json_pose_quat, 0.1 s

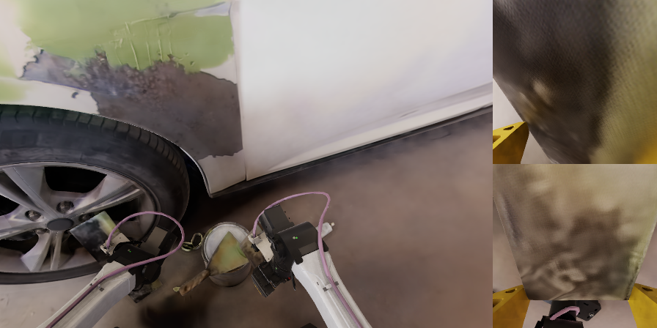R 163 -161 183, 6 5 -100, 57 -82 -1, 79. L 214 267 128, 34 63 -70, 81 -57 -12, 77. Camera -43 -56 872, 65 -4 -76, -2 -100 3
{"right": {"position": [0.163, -0.161, 0.183], "rotation": [0.014, -0.953, -0.301, -0.033], "gripper": 0.079}, "left": {"position": [0.214, 0.267, 0.128], "rotation": [0.227, -0.829, -0.402, -0.314], "gripper": 0.077}}

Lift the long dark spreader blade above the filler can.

{"right": {"position": [0.164, -0.199, 0.169], "rotation": [0.025, -0.959, -0.280, -0.037], "gripper": 0.072}, "left": {"position": [0.218, 0.262, 0.123], "rotation": [0.217, -0.825, -0.410, -0.321], "gripper": 0.074}}
